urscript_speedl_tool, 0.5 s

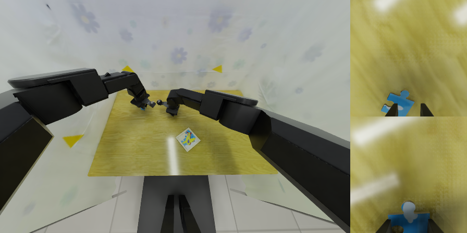R -5 584 356, 0 100 0, 28 -1 96, 27. L -199 537 375, 0 100 0, -49 0 -87, 17. Base. Camera 596, 1 87 49, 100 -1 0

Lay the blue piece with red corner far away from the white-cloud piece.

speedl(in_tool([-0.003, 0.005, -0.014, 0.00, -0.01, 0.00]), a=5) # right
rq_move(199) # right
speedl(in_tool([0.000, 0.000, 0.000, 0.00, 0.00, 0.00]), a=5) # left
rq_move(210) # left
set_base([0.000, 0.000, 0.000])
